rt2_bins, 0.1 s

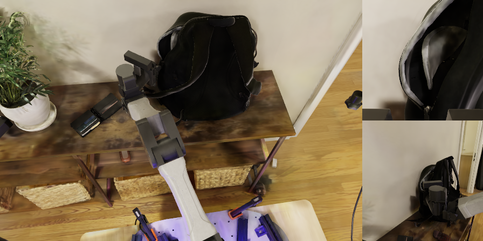R 690 57 198, 78 -63 -3, -63 -78 -3, 17. Camera -70 93 999, 54 -9 -84, -16 -99 1

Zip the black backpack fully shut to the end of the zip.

0 130 126 129 128 128 128 198
